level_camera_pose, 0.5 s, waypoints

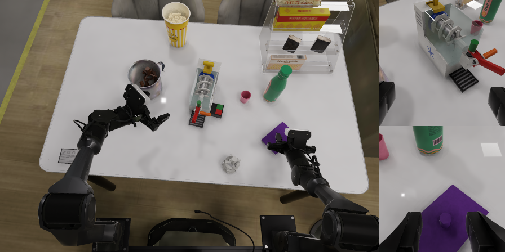R 364 892 324, 7 60 79, 100 0 -9, 40. L -105 777 392, 65 53 55, 65 0 -76, 89. Camera 978, 1 92 38, 100 -1 0
R591723331507560579600500491040 L474694348565553555565500424089

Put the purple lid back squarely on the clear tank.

R591727329508565576599500490040 L474694348565553555565500424090
